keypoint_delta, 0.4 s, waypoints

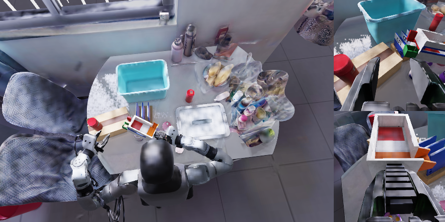R -54 901 231, -92 23 31, 36 22 91, 22. L -301 816 213, 35 38 85, 92 0 -38, 40. Camera 1068, -1 93 37, 100 1 0

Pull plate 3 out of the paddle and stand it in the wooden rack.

R596526491565516620565504569 L500500500504500498496500502
